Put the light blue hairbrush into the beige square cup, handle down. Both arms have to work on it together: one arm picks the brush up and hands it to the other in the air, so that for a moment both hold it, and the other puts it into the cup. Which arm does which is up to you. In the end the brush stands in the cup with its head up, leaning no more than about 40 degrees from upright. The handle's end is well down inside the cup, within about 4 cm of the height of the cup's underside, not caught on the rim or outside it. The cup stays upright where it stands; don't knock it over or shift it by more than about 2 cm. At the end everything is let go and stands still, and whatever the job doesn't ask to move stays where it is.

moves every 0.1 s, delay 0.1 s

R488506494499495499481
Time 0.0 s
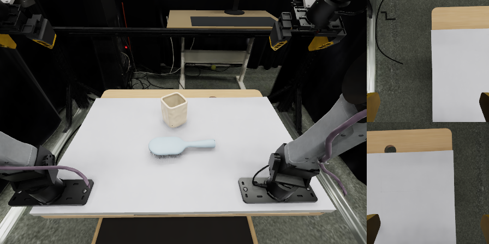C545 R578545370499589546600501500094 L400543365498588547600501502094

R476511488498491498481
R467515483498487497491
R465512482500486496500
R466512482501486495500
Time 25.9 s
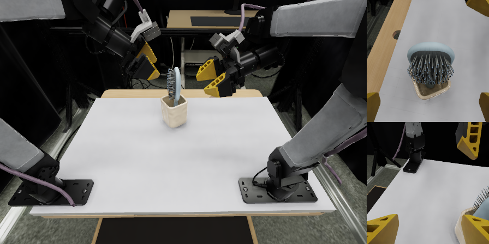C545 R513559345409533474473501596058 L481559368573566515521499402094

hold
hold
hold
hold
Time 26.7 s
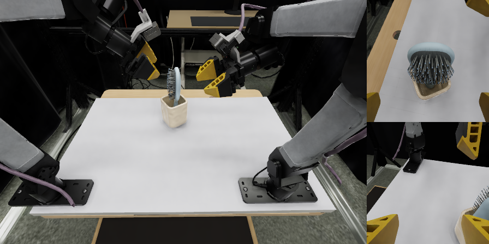C545 R513559345409533474473501596058 L481559368573566515521499402094

hold
hold
hold
hold
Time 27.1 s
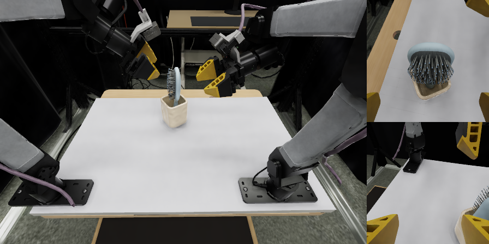C545 R513559345409533474473501596058 L481559368573566515521499402094

done
